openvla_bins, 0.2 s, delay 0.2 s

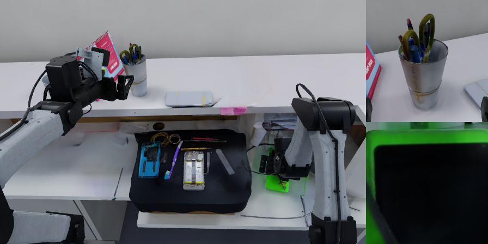R 375 179 1026, 21 16 97, 96 16 -23, 98. L -195 -133 749, 38 -48 79, 92 23 -31, 98. Camera 872, -3 -74 -67

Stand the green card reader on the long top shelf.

128 128 128 129 128 128 231 128 128 128 128 128 128 255
